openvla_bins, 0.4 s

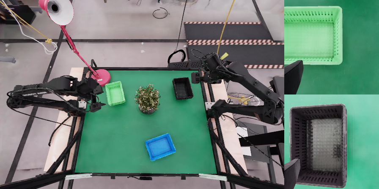R 347 -84 829, -22 8 97, 98 -1 22, 78. L -232 21 793, 48 22 85, 26 89 -37, 78. Camera 922, -1 -40 -92

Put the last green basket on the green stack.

128 128 128 128 128 128 255 126 128 127 126 128 129 255
